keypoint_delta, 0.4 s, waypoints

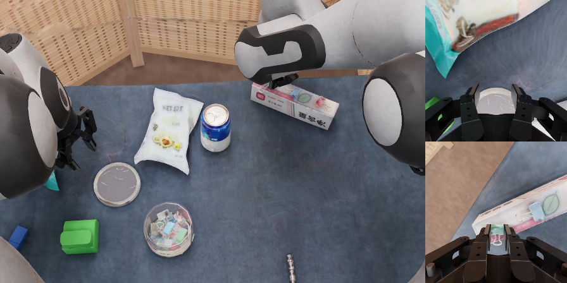R 130 931 651, 0 100 4, 62 3 -79, 18. L -279 954 472, 18 98 -11, 56 -1 83, 46. Camera 1017, 0 88 47, 100 0 0

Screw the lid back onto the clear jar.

R494475501482499524514502476 L501494500503499497494501504
